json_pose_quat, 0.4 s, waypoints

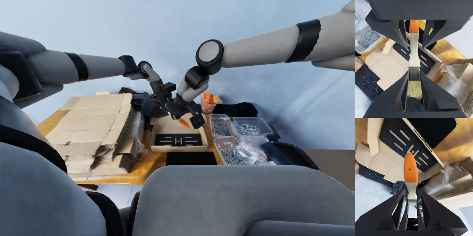R 377 66 205, 24 21 -95, -66 76 1, 35. L 431 111 201, -41 -35 -84, -66 75 1, 25. Base. Camera 63 61 514, 70 0 -72, 0 -100 0
{"right": {"position": [0.377, 0.066, 0.205], "rotation": [0.149, -0.345, 0.925, 0.060], "gripper": 0.035}, "left": {"position": [0.431, 0.111, 0.201], "rotation": [0.266, 0.341, -0.897, 0.095], "gripper": 0.025}, "base": [0.000, 0.000, 0.000]}

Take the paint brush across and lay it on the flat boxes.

{"right": {"position": [0.367, 0.031, 0.233], "rotation": [0.153, -0.330, 0.930, 0.056], "gripper": 0.036}, "left": {"position": [0.461, 0.151, 0.207], "rotation": [0.262, 0.349, -0.894, 0.102], "gripper": 0.000}, "base": [0.000, 0.000, -0.001]}
